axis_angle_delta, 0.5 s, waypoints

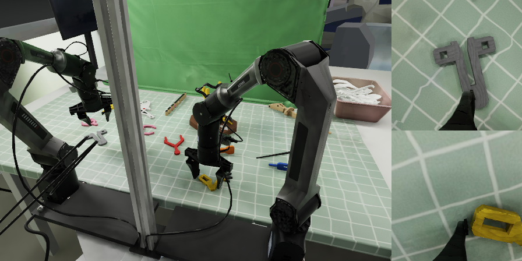R 144 -80 19, -2 -1 -100, -25 -97 1, 74. L 240 345 95, 33 20 -92, 65 -76 7, 54. Camera -390 -207 531, 81 25 -54, 29 -96 0

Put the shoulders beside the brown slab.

right position: 0.0 0.0 0.0
left position: -1.1 0.2 -3.0; rotation: 0.46 -0.01 0.89 13.5; gripper: 5.5
